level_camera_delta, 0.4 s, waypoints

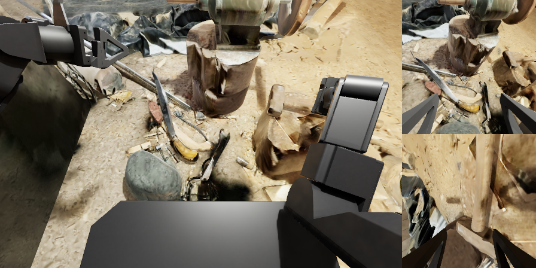R 394 450 394, 20 78 59, -23 63 -75, 59. L -198 251 363, 53 54 66, 84 -24 -48, 80. Base. Camera 760, 0 87 50, 100 -1 0

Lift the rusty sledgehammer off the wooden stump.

R495503501500500502501 L606475416522542486501 B500500500
